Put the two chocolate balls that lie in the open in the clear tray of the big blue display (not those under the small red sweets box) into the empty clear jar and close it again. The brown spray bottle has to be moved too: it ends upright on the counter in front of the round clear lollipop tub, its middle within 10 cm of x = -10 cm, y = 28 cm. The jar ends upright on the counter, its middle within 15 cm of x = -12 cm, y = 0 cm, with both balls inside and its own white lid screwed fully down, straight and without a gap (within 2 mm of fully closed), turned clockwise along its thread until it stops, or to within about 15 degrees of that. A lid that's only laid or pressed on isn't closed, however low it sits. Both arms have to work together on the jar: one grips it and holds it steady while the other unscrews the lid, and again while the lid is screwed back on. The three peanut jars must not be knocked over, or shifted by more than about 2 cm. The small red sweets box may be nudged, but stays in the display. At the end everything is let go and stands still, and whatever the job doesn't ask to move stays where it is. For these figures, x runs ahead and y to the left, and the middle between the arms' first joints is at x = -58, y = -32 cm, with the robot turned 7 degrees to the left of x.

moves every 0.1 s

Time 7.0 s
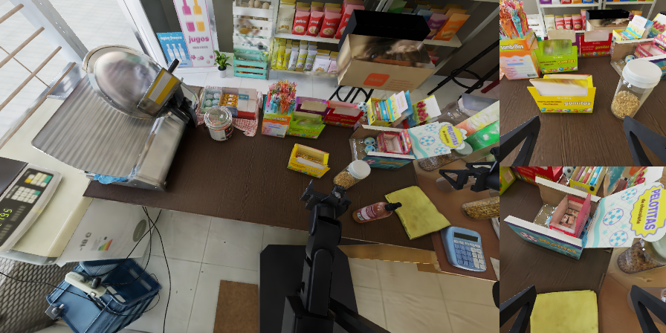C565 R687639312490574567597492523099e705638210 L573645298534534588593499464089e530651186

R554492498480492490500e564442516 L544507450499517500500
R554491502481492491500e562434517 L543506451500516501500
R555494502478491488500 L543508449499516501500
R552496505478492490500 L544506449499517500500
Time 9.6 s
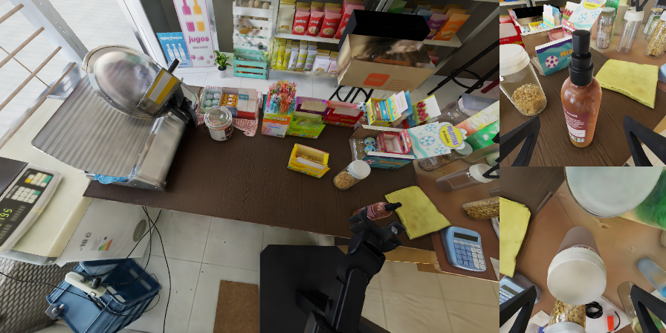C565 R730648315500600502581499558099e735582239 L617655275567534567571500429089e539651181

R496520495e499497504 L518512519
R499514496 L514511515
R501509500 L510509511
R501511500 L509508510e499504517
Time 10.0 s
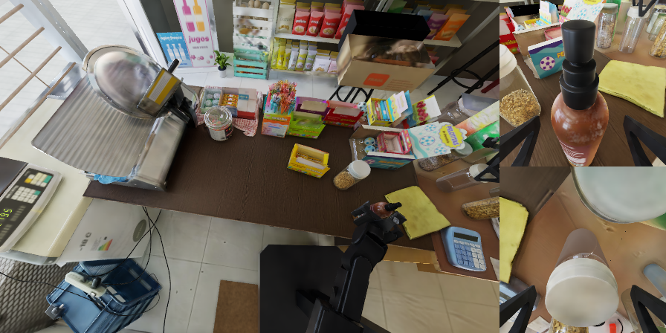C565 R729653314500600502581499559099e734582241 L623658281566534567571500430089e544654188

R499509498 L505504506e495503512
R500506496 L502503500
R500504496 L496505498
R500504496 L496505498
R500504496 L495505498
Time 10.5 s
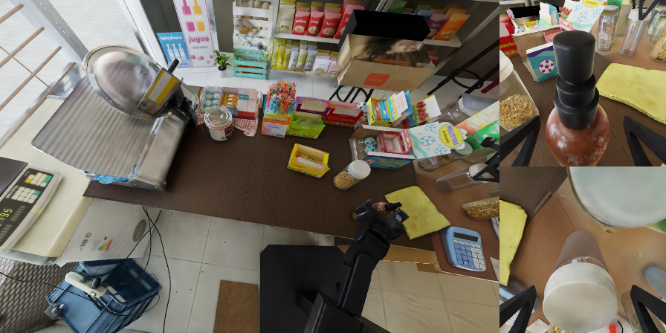C565 R729654315500600502581499559099e734582241 L625658283567534567571500429089e544654191

R500504496 L496504498
R500504496499500501460 L497503498500500501460
R500502497500500501460 L499502499500500500460
R501501499500500500460 L499501499500500500460
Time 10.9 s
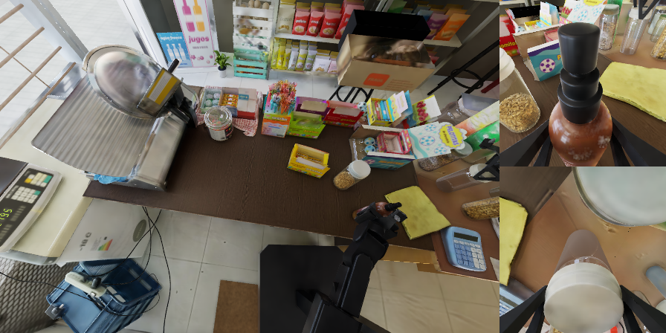C565 R729655314500600501581500559072e734582241 L624658282566534567571500429052e543654191

R501500499500500500460 L499501499500500501460
R501500499500500500460 L500501500500500500460
R501500499500500500460 L500500500500500500460
L499501500500500501460
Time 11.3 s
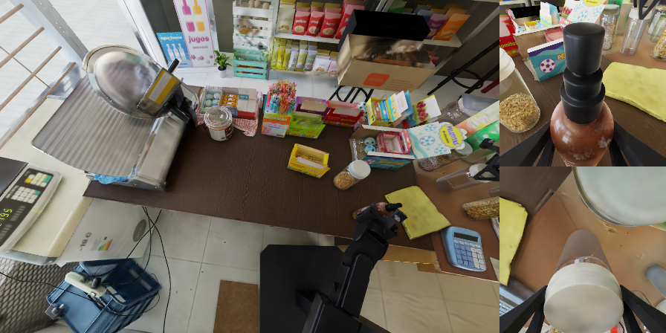C565 R729655314500600501581500559072e734582241 L624658283566534567571500429050e543654191

R501489499 L500491500
R501479499 L500480500
R498459501e507477493 L495467503501499499490
R498442503503501501490e509469490 L492456506502498497490e497502510
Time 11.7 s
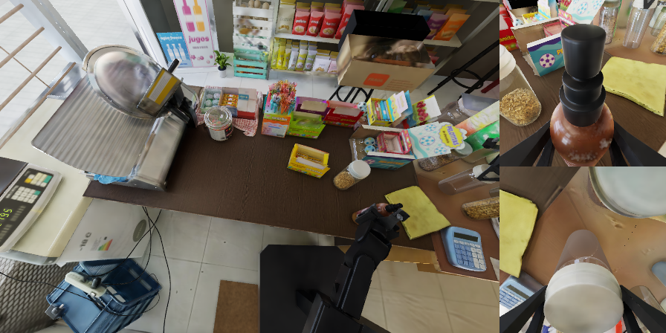C565 R727652312498600497581504558072e735580240 L623657281565540565571500429050e543654191

R487439502506502503490 L477458514505495496490e487501513
R473452497506504506490 L465467520507495497490
R452466487505504510490 L450482525504493500490
R440471485507506513490 L439487531503490500490
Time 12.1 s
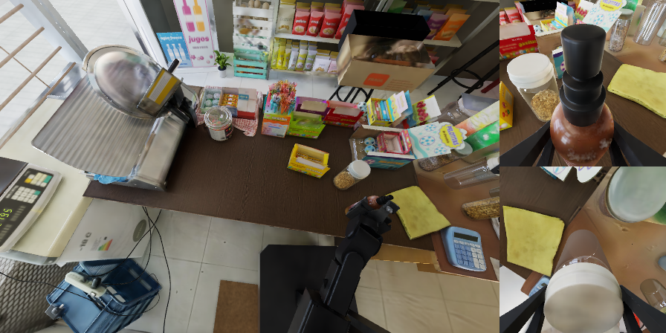C565 R719635311489599502587509549072e738573234 L612650286563538568574498433050e536654194

R436473480507505514490e507485479 L436486533505490500490
R435474478506504514490e506486483 L436487531505490500490
R436473477506504512490 L437488530504490500490
R434472478506505514490 L437488531504490500490
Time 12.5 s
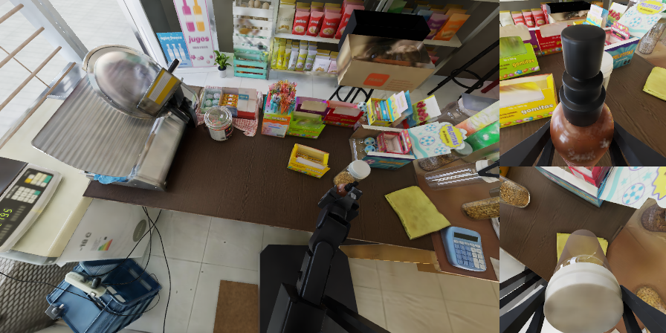C565 R691627304468594513590526536072e740569228 L585648298553537576582498443050e521650196

R433473476506505514490 L437491531503490501490
R434474477506506514490 L436493531503490501490
R434473476506505514490 L436492530503490501490
R432473476507504514490 L436493530502490501490
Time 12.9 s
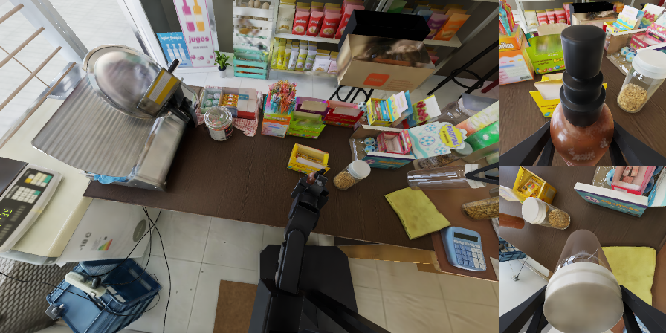C565 R668620297454585525588541522072e740571228 L561649309543537582589499454050e511646199

R427475477507504515490 L436492531503490500490
R422477477507502516490 L436493531503490501490
R422481481508502515490e476551542 L436493530502490501490
R423483485508503515490e463567550 L436493529502490501490
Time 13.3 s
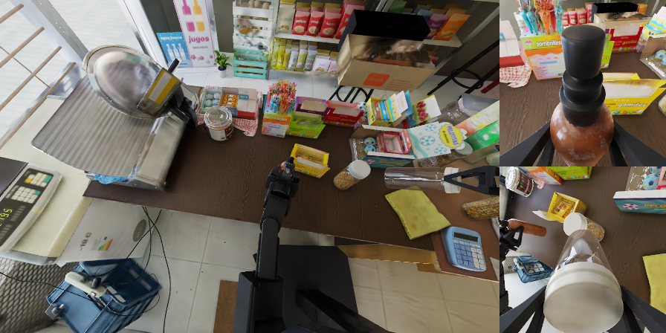C565 R642616293445574539582555513072e733585240 L538649320533537587594499465050e502642204

R420487490507502517490 L435492529503490500490
R421489492507501517490 L435492529502490500490
R426496500506504515490 L434493529502490500490
R428501502505503515490e425563528 L435491529503491500490
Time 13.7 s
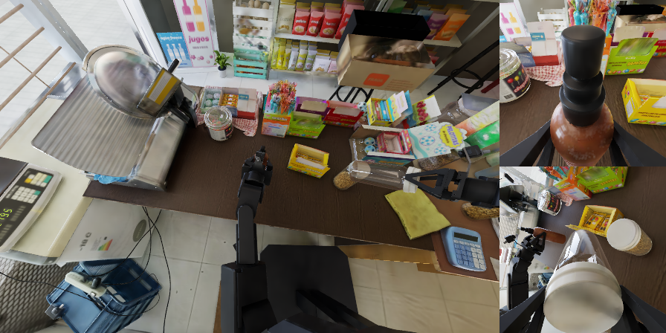C565 R613616294436558550572569512072e710612258 L515649330523536590597500475050e496637210

R433506507504503513490 L434493528502490500490
R440516511501504511490 L434492528502490500490
R456513512501503507490 L436492528502490500490
R470508509500502504490 L437491527502490500490
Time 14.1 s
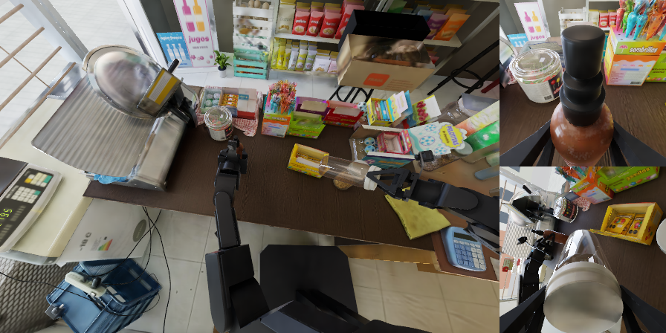C565 R593623298432549555563577509072e690627262 L492650341512536592599501487050e490633219

R485499506502501503490 L450495521502492499490
R492493503502500502490 L462500515502494499490
R496492501 L481513509501497499490
R496491501502499502490 L491522506
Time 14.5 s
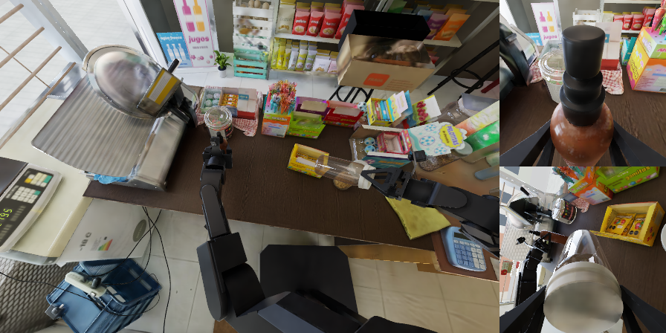C565 R592624300433550555564577508072e688628262 L479652345506535593600500494050e488630224

R495491500502499503490 L499518504
R496491501502499502490 L502512505
R497492501 L505504506
R498493501 L506504506
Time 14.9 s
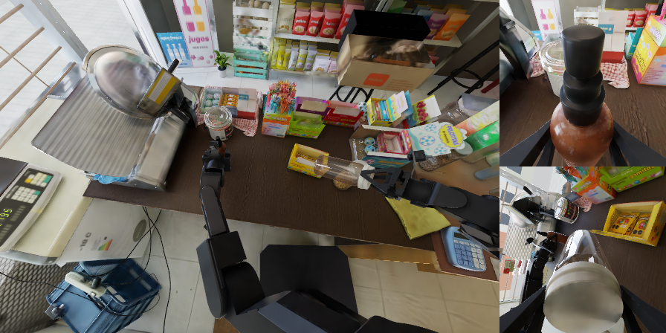C565 R590623299432548555562578509072e687628262 L477658345505536593600501494050e488629225

R499494501 L507503506
R500495502 L507502505
R500495501 L508502504
R500496501 L508502504
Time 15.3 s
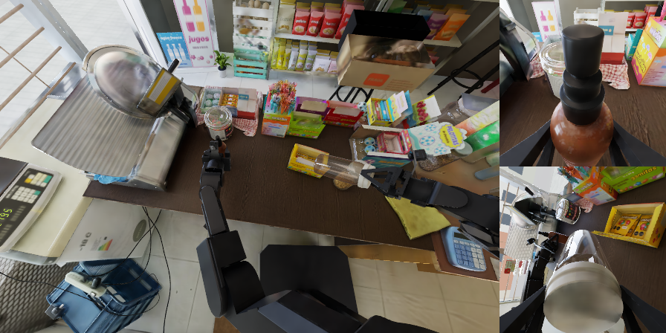C565 R590622300432548555562578510072e687628263 L477658346505535594600501494050e488629226

R500498500 L508502504
L508502504
L508502503
L507502502
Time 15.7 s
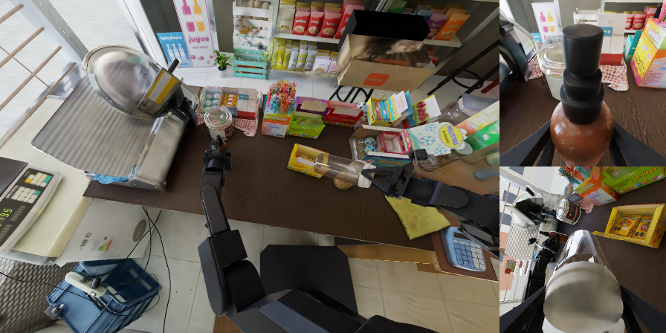C565 R590622300432547556562578510072e687628263 L478658347506534594600500494050e489630226

L504502501
L503502500
L503502500
L502501500
L502502500
L502501500
L501501499
L501501499
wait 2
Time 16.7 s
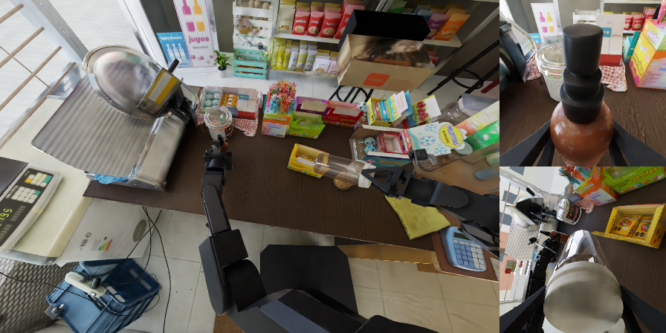C565 R590622300432547556562578510072e687628263 L479658347506534594600500494050e489630227

L500501500500500500540
L500500500500500500540
L500501499500500500540
L495498499500499501524
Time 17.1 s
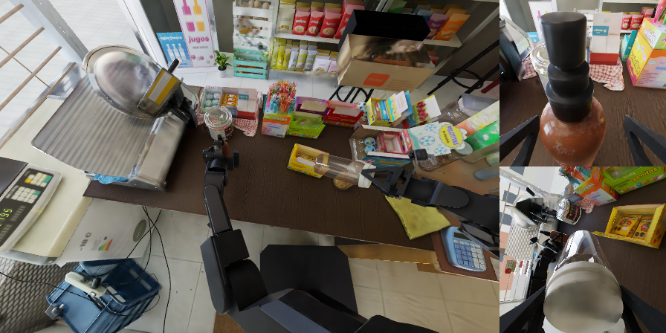C565 R590622300432547556562578510072e687628263 L481659347507534594600499493092e490631227

L494496500501499501510
L495496500
L495498499
L496498499
L496498500
L496494491
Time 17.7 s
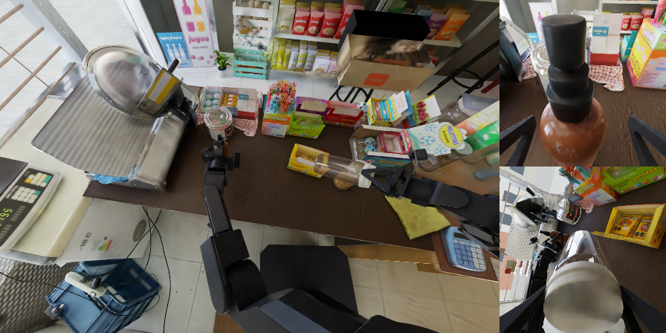C565 R590622300432547556562578510072e687628263 L480659347507534594600499493099e490631225

L496491480
L496485462
L496480452
L507477455503503505500
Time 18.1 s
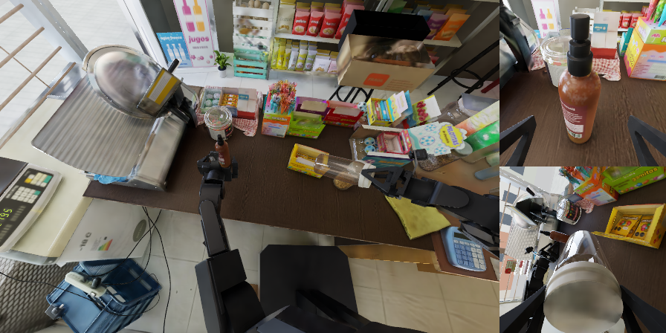C565 R590622300432547556562578510072e687628263 L479656332506535593600500493099e488631212

L517476464506505507500
L537477473510510511500
L548480476513513514500
L558483477513514513500
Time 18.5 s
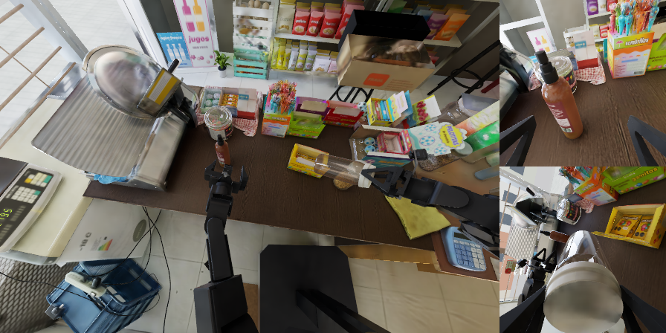C565 R590622300432547556562578510072e687628263 L490647322514523596596521482099e487629198

L562487476513514513500
L565487475513515512500
L564489475512515512500
L563487476512515513500
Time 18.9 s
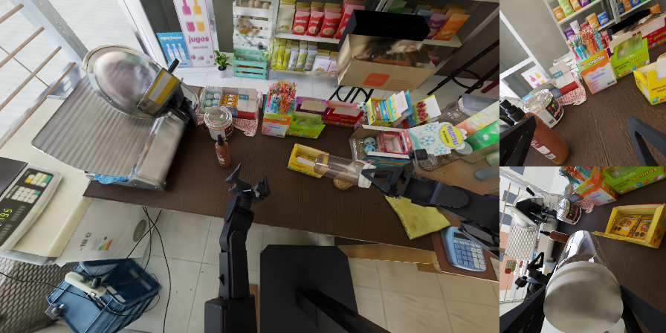C565 R590622300432547556562578510072e687628263 L512642312530509595583546470099e490630190

L564487475512515512500
L564486475512515512500
L563487474512515512500
L563486474512515512500
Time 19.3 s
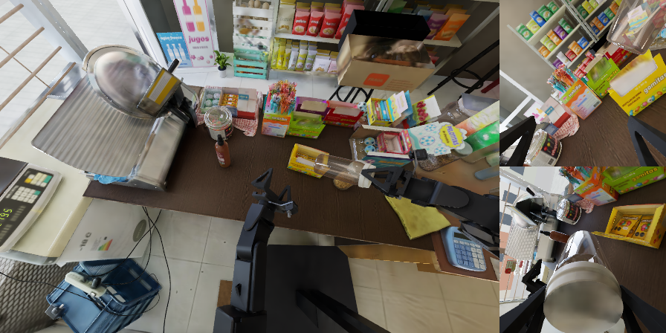C565 R590622300432547556562578510072e687628263 L534637303548501588563570466099e491630186

L562486474512515512500
L561485474512515511500
L559485475512514510500
L554487488509511507500
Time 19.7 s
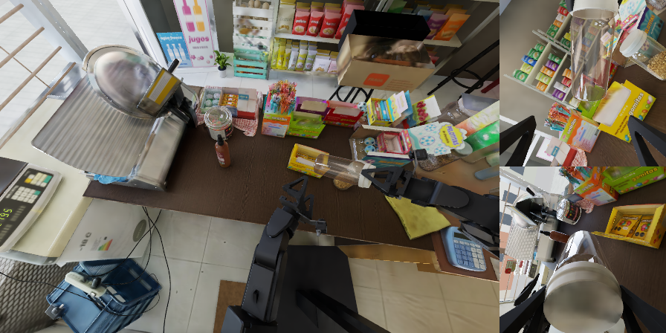C565 R590622300432547556562578510072e687628263 L556633294564498577540586469099e492631188

L549489500505508503500
L536488513504505501500
L526488516503502498500
L514494510
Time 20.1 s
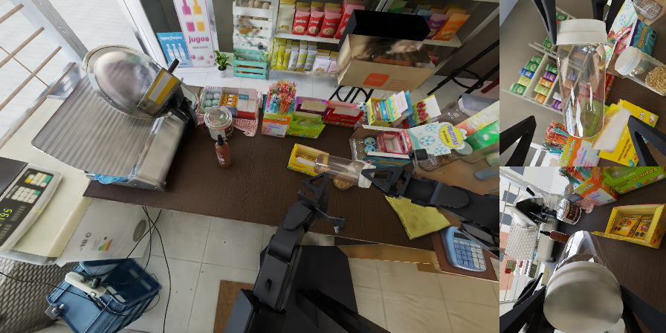C565 R590622300432547556562578510072e687628263 L567630297568497573535589471099e495636195

L508497503
L504498500
L504498500
L504498500
L503498500
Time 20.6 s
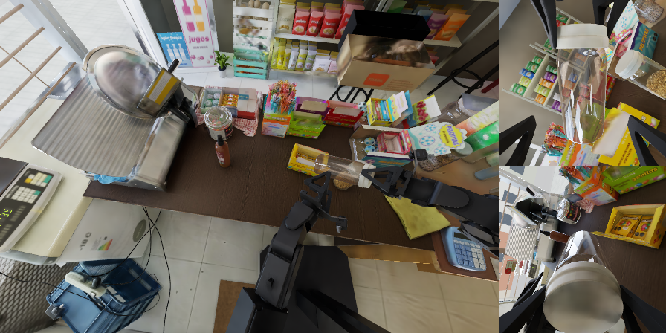C565 R590622300432547556562578510072e687628263 L569630297568497573536588471099e496637196

L502498501
hold
hold
hold
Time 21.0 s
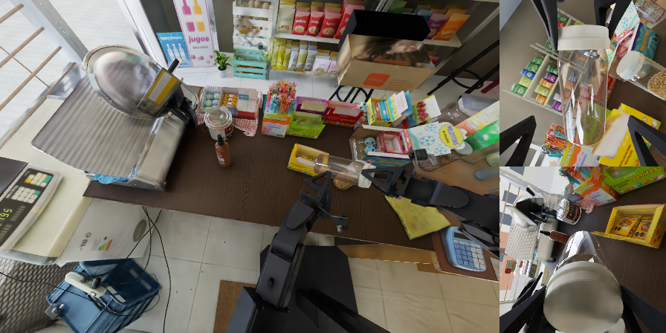C565 R590622300432547556562578510072e687628263 L569630297568496573537588471099e497637196

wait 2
L507500507
L515500514498499499500
L521498522
L522499525499499498500
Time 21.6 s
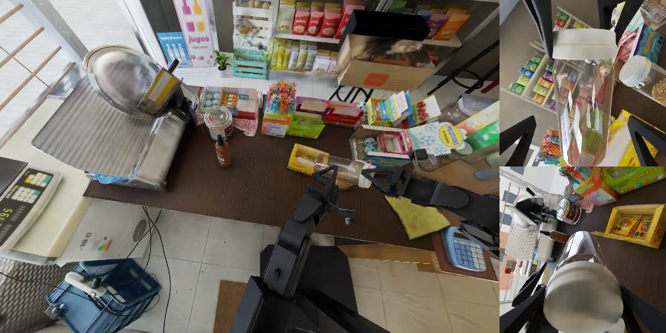C565 R590622300432547556562578510072e687628263 L574629302567496574538587470099e501641202

L516502522
L512502515
L508504512
L507503511
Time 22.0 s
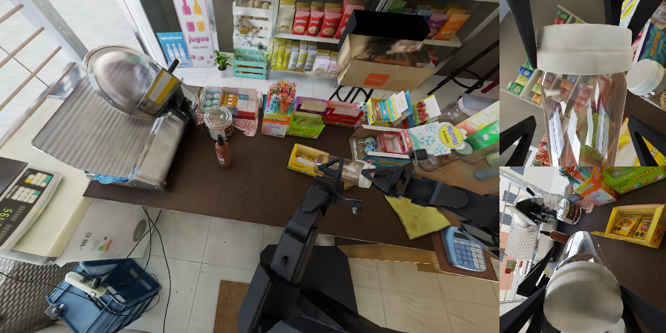C565 R590622300432547556562578510072e687628263 L581629309567496574539587469099e506645210

L504502508
L500503503
L499503501
L499503501
L499503501
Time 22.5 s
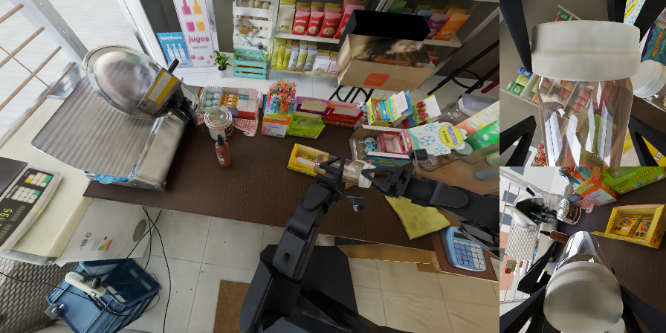C565 R590622300432547556562578510072e687628263 L582629310567496574539587469099e507645211

L499503501
L499502500500500501460
L499501500500500501460
L499500500500500500460
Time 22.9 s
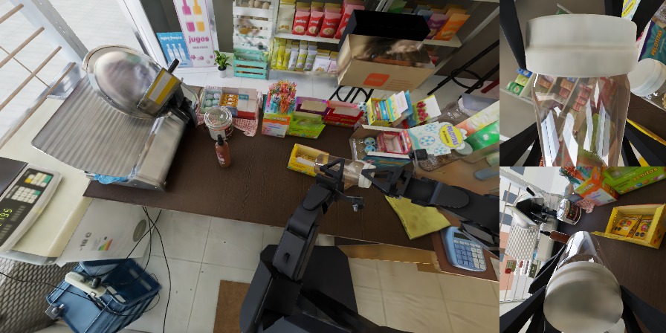C565 R590622300432547556562578510072e687628263 L582629310567497574539587469071e507645211

L499500500500500500460
L499500500500500500460
L499500500500500500460
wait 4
R500500500505497496490
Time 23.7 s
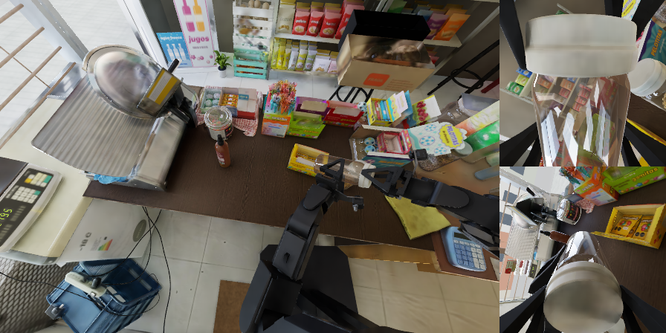C565 R590622300432547556562578511072e688626264 L582629310567496575539587469071e507645211

R500500500510493492490
R500499500519487486490
R501499501524484482490
R501500499525483480490
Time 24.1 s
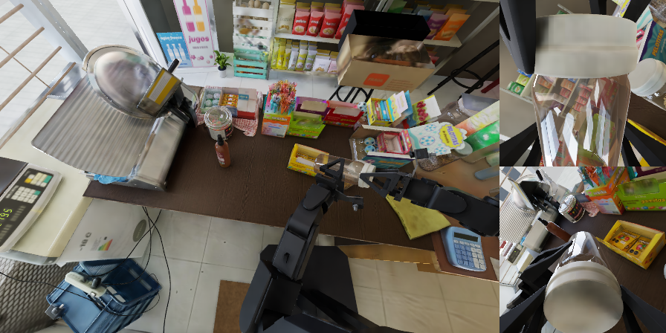C565 R590621300431546556571557541072e693611273 L582629310567496575539587470071e507645211

R501500500525483480490
R501501500524483480490
R501500500525483480490
R502501501525484480490
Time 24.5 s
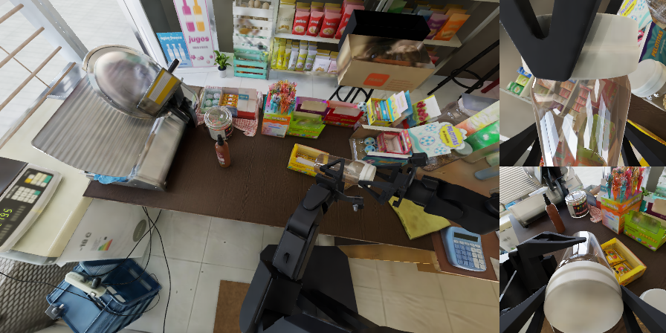C565 R590621299430546556568516572072e694589284 L582629310567496574539587469071e507645211

R503501501524484480490e488452518
R502501502524485480490e485455515
R501502503524485481490 L499502501
R499502504520487484490
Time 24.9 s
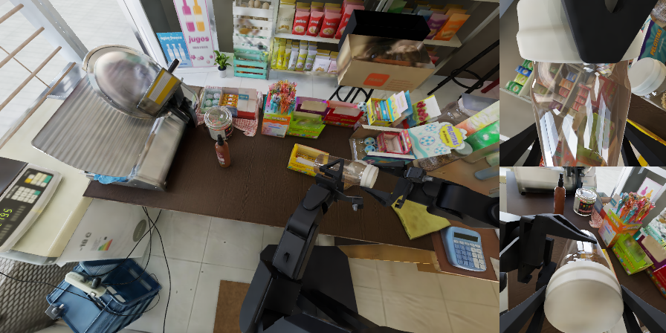C565 R591621298431546555551477583072e690572289 L582630310567497575539587469071e507645211

R497502504515491488490 L500498499
R502498500509496494490e501498500 L500498499
R508494496503499498490e515508494
R512492495
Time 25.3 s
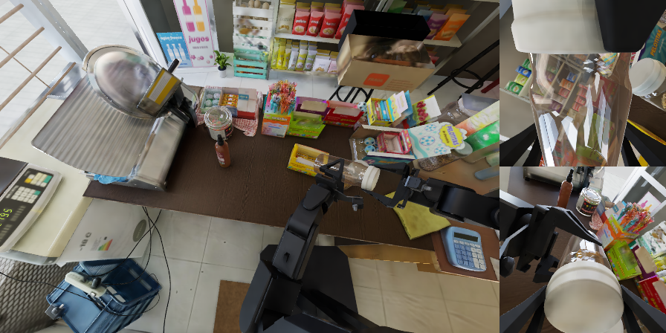C565 R592620296431547555539461583072e689568290 L582630310567497574539587469071e507645211

R514490494
R508494498
R506498503e510505495
R506500508e509505496 L500497500
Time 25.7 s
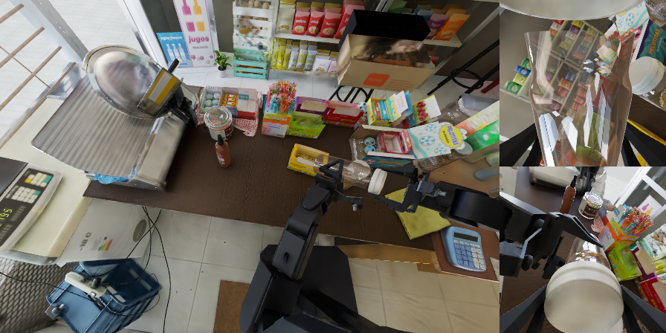C565 R593617293429546553538461584072e692568289 L582631310567498574538587468071e507645211

R506502509500504500490 L500497500
R505505506500503499490 L500498499
R505505506 L500498499
R504504504 L500498500
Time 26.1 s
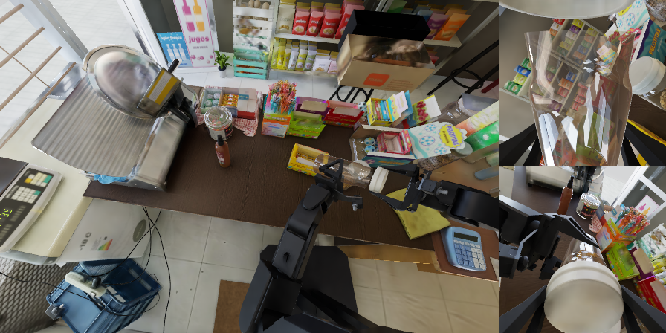C565 R593616294429545555539461583072e693568288 L582631310567498575539587468071e507645211

R504504505 L500498500
R502503504
R501502503
hold
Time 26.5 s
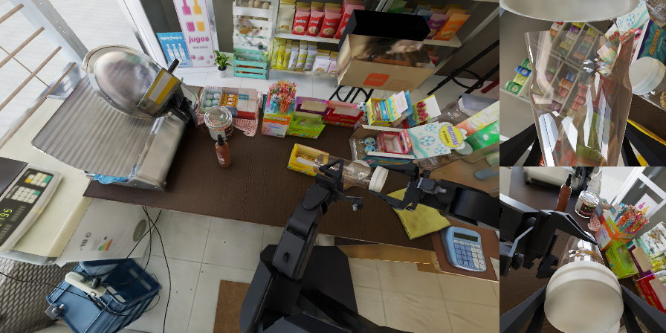C565 R594617295430546555540461583072e694569288 L582630310567498574539587468071e507645211

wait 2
R508496494
R516491488499500499490
R523497483495500496490
R523501481493500494490e528505483
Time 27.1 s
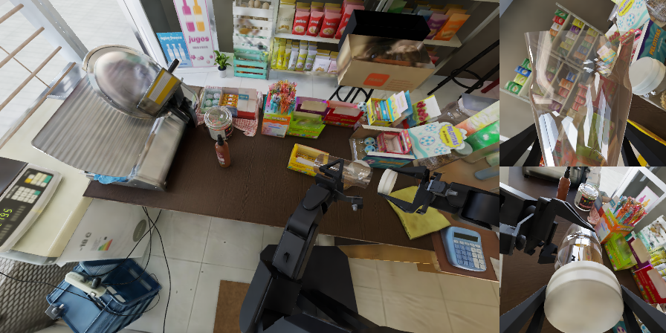C565 R601618292434552555540462584072e699568285 L582630310567497574539587468071e507645211

R523520485489503489490e523515485
R522532490485506489490
R519542490483504486490
R522543497484505484490
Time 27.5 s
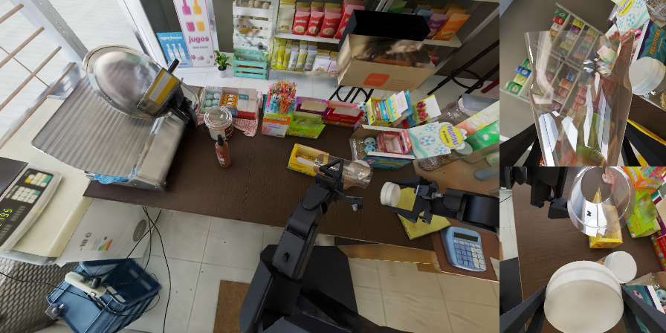C565 R610632287449574544539474588072e704573281 L582630310567497574539587468071e507645211

R525549498483506482490e503518496
R524549498484506483490e502523496
R522547500483508485490
R522545502484507483490
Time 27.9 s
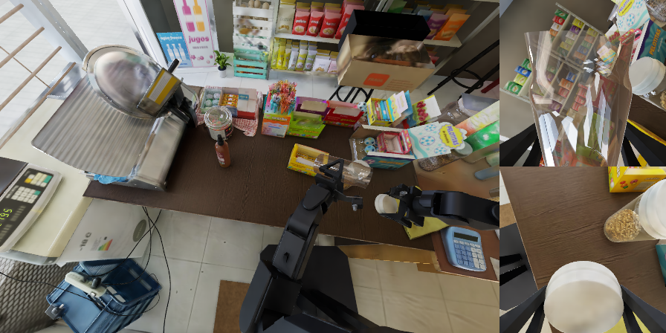C565 R620651283471592526541487590072e704578280 L582630310567497574539587468071e507645211

R520546502485506483490
R517549496483505483490e486526503
R512546497487504487490e488530500
R505541501491504492490
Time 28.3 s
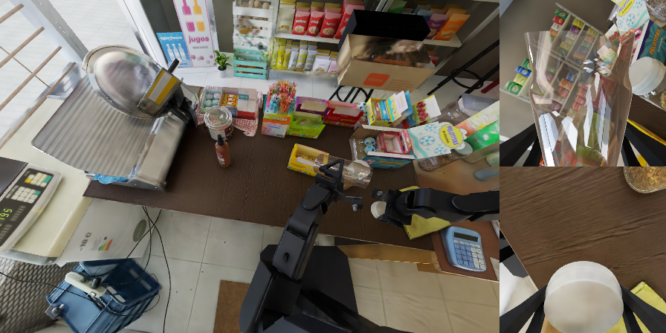C565 R631672282496600504548498588072e701587280 L582630310567497574539587468071e507645211

R499534503496501496490
R495533503499500499490
R496529497e492524496
R495523498e493522496
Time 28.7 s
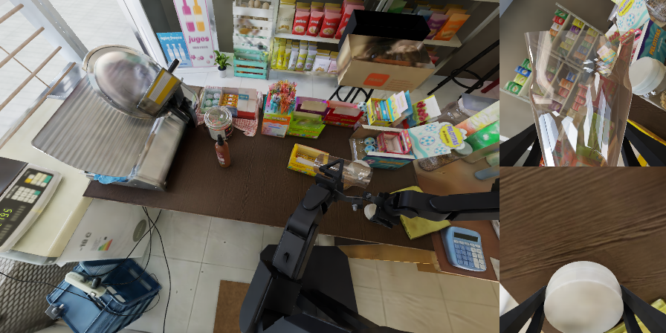C565 R633684282499600501549499587072e698594280 L582630310567497574539587468071e507645211

R491515500
R490509505
R489507504
R489508501
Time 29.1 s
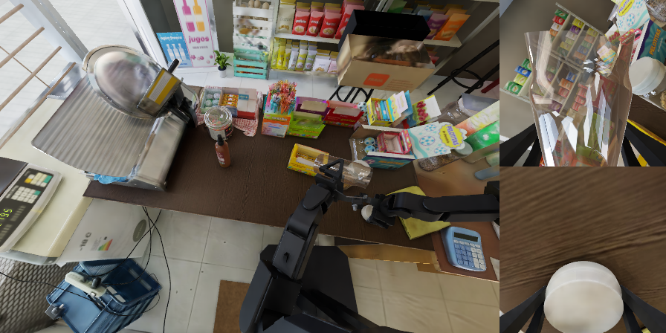C565 R633689282499600501549499587072e698598279 L582630310567497574539587468071e507645211

R490504500
R490500500
R490500500
R490500500e496506500
R490500500e496506500
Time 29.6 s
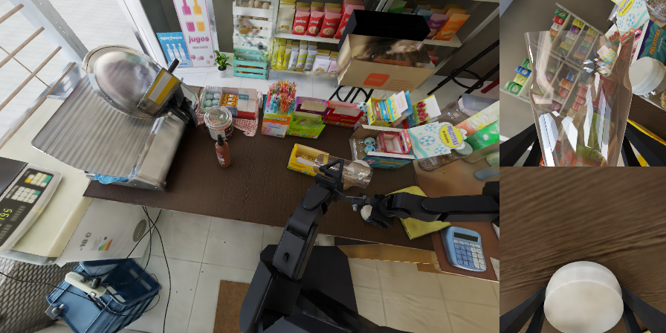C565 R633690283500600501549499587072e697599278 L582630310567497574539587468071e507645211

R491500499
R492500499
R492500499
R492500499
R492500499
R492500499
R492500499
R492500499
R493500499
R493500499
R493500499
R493500499500499501528
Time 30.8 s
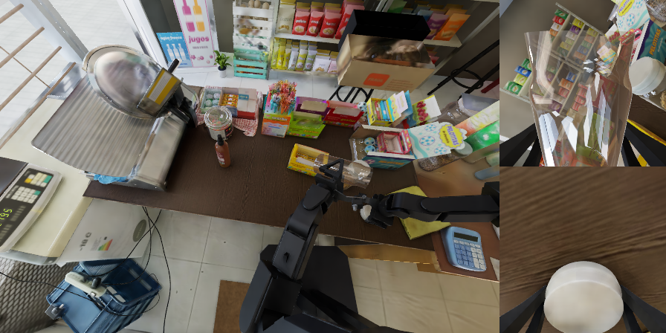C565 R633690283499600501549499587073e697599278 L582630310567497574539587468071e507645211

R493500499500499501528
R493500499500499501524
R496500497499499500506
hold
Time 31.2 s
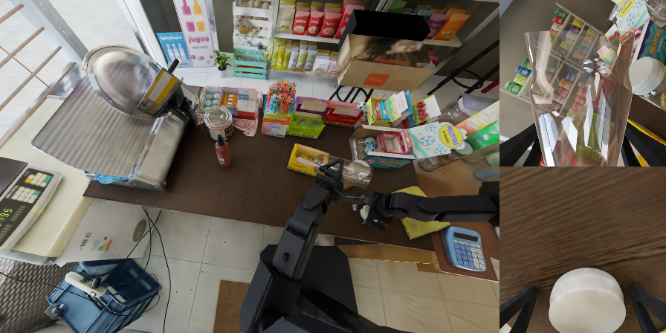C565 R630690283498600502548499588098e696600279 L582630310567497574539587468071e507645211

hold
hold
R501494500
R501489500
